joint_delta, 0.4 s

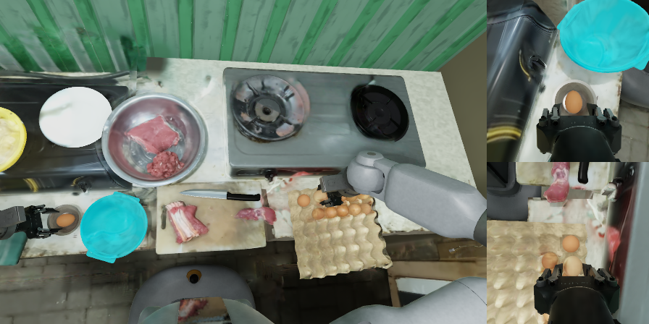R joints -122 -29 45 107 24 -18 -39, 357 -398 193, 5 0 -100, 100 9 5, 40. L joints 147 36 -26 -85 -56 -24 8, 326 431 56, 18 -35 -92, -96 -27 -8, 53. Camera 147 20 1137, 32 -17 -93, -6 -99 16

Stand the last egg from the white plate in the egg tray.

R435484522476509504537490 L569519455534487497488501
